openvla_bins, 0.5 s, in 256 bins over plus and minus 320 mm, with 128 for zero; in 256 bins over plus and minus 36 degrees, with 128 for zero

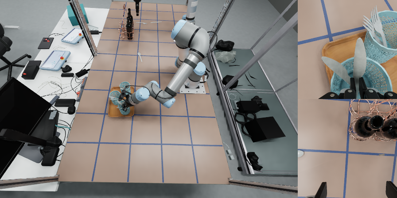R -116 -869 1282, -7 45 89, -5 -89 45, 88. L -199 53 1000, -54 28 80, 28 -83 48, 10. Camera 1026, 4 -49 -87

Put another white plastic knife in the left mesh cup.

128 128 128 128 128 128 255 128 128 127 128 128 128 1
